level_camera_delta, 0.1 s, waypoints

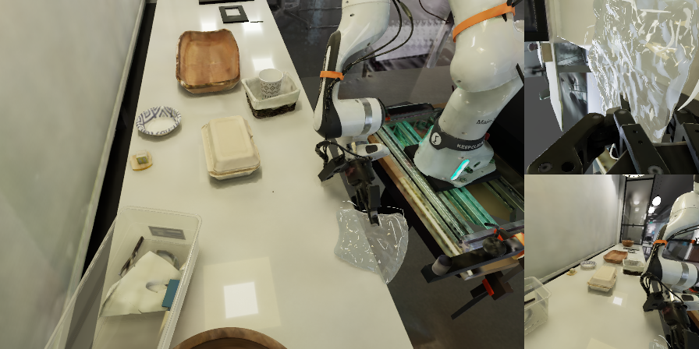R 292 703 443, 14 40 -91, -7 92 40, 32. Camera 716, 0 75 66, 100 0 0

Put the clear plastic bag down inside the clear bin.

R500495506504500500468
